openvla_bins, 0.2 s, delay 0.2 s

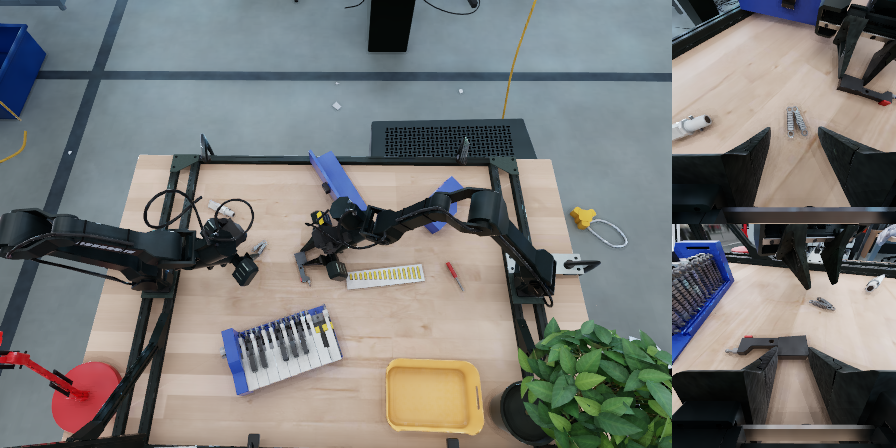R -77 86 1065, -83 43 36, -28 -87 40, 34. L -227 63 1051, 51 -6 86, 65 68 -34, 55. Camera 1013, -2 -42 -91

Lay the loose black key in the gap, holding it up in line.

128 123 116 128 129 128 76 128 128 128 128 128 128 174
